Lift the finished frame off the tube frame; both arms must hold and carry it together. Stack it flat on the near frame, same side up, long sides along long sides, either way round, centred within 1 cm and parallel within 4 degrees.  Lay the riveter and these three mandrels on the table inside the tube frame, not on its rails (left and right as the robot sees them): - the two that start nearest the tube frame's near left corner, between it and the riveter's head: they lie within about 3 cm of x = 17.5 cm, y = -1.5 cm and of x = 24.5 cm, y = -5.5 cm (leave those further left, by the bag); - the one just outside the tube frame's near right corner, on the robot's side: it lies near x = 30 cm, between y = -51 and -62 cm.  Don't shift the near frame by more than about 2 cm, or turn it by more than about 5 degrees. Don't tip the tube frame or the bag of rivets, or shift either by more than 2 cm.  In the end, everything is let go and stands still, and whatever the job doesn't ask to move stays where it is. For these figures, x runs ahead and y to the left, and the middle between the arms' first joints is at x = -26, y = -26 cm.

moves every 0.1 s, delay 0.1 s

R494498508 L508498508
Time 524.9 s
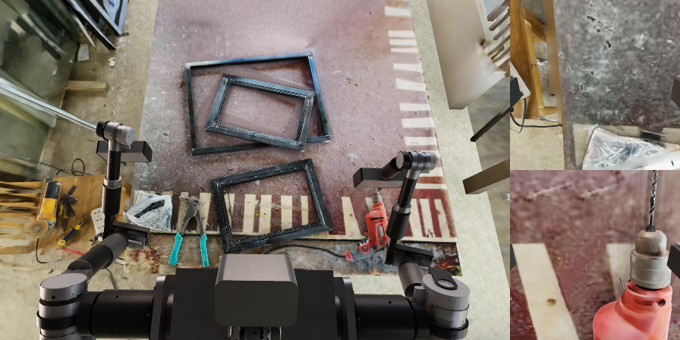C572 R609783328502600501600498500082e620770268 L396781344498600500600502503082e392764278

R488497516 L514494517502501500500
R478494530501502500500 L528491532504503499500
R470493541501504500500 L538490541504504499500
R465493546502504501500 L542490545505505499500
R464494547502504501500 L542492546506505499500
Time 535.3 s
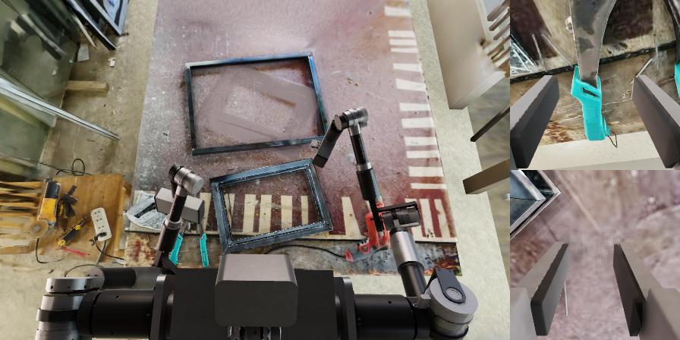C572 R570795362500600500543500590023e610757293 L442787289490593463596500473039e432775252

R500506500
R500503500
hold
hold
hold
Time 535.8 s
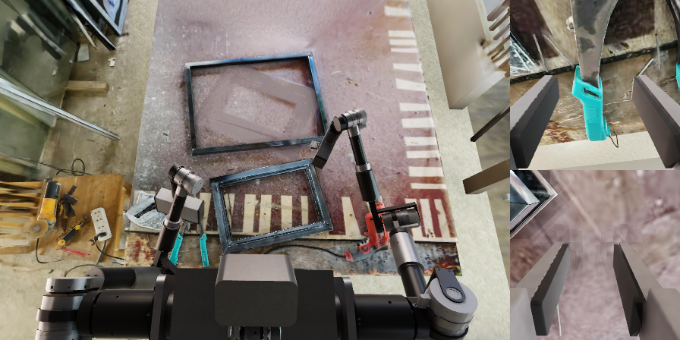C572 R569797362500600500543500590023e610758292 L442787289490593463596500473039e431775252

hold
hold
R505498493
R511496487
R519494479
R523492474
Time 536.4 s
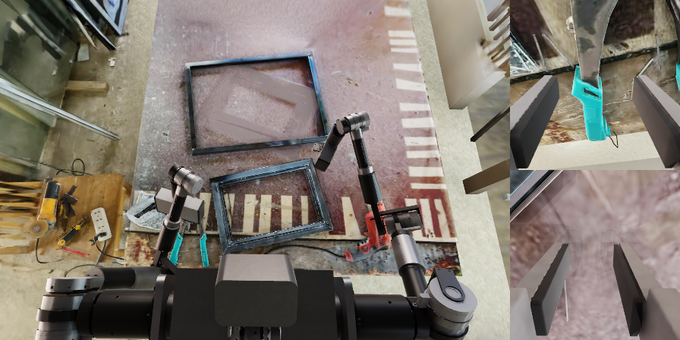C572 R573796358500600500542500591023e613759290 L442787289490593463596500473039e431775252

R518496481
R512500488
R506504494
R502508498
R500508499
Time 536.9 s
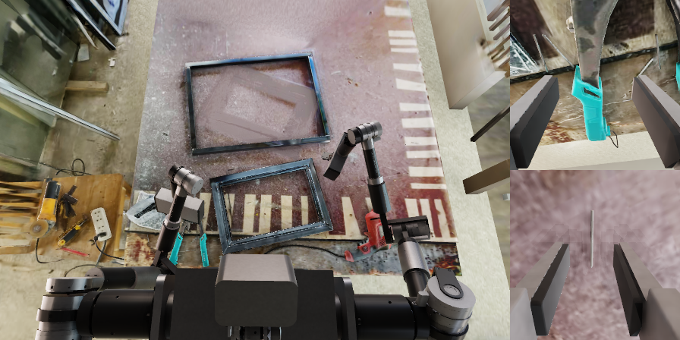C572 R579795351500600500542500591023e619763284 L442787289490593463596500473039e431775252

R500507499
R501504500
hold
hold
hold
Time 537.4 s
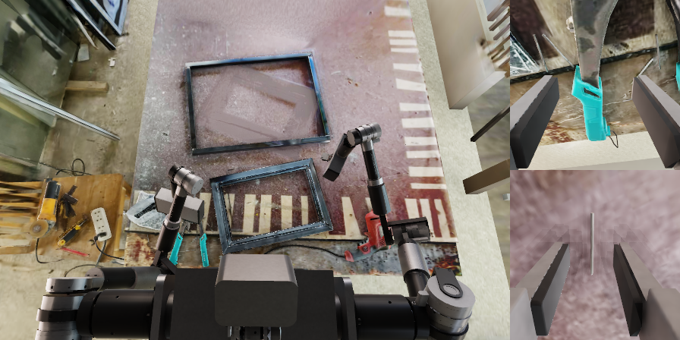C572 R580797351500600500543500590023e619763283 L442787289490593463596500473039e430775252

R500504500 L500508500
R501508500 L500517500
R501508499 L499521499
R501507499 L499522498
R500503500 L499516498
L499512498e485503498
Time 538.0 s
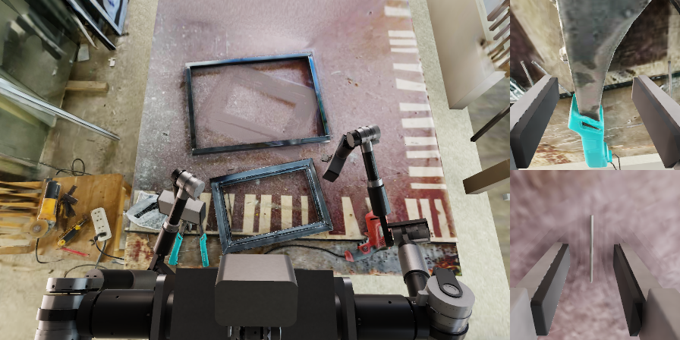C572 R580800351499600500542500591023e619764282 L442795290490593464596500473039e427777248

R500501500500500500477 L500506499499500501461e488502502
R501501500500500500477 L499501500500500501461
L500500500500500500485
R502501500 L500500500500500500484
L500500500500500500484
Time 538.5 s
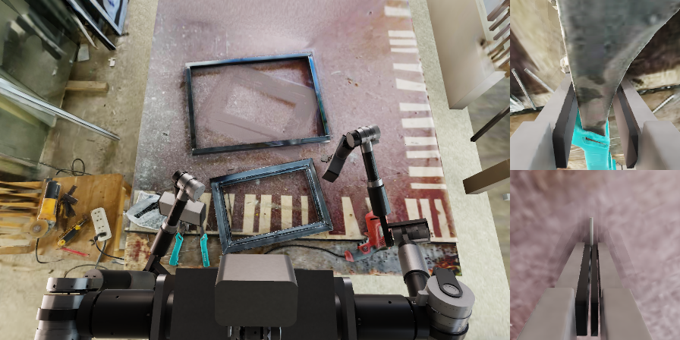C572 R579800350499600500542500591001e619764282 L442798289489592463597501474017e424777248

hold
R501493500 L500492500
R501485500 L499483501
R499481503 L499476505
R497479506 L499473509
R496482509 L499476513e503492525
R496486510 L499481515e499493524
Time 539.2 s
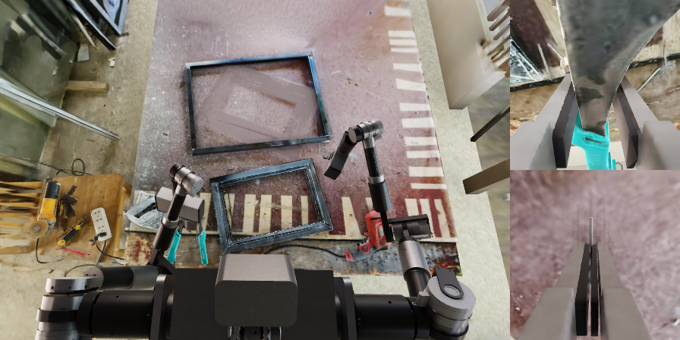C572 R580792352500600500542500591001e619761286 L442788291490592463596500473017e427775254

R498492506 L499489509
R499497502 L500497503
hold
hold
R495500513 L506500510500497500490
R489500525 L512500520500493500490
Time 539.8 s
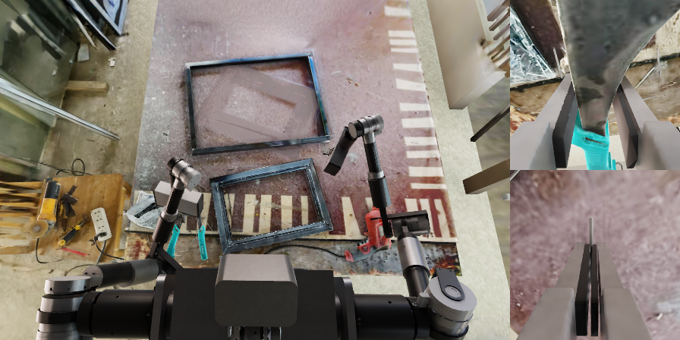C572 R579790355500600500542500591001e617758290 L442784295490592463597500474017e428773260

R481498543 L522499537500484500490
R475499557 L529499550500477500490
R472498562 L532498554500472499490e516478535
R473497561 L533498555500468499490e511477534
R478500549 L530499555500465500490
